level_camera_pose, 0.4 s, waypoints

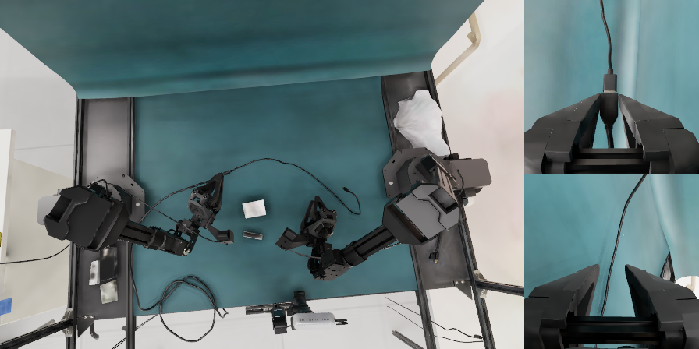R 145 945 123, -3 39 92, 30 -87 38, 25. L -128 890 181, 46 7 88, 7 99 -12, 16. Camera 1007, -1 98 22, 100 1 0
R536736281497539592530413538025 L468722295546507588507599488016

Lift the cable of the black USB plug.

R524726278474550582537427557026 L468722295546507589508599488000
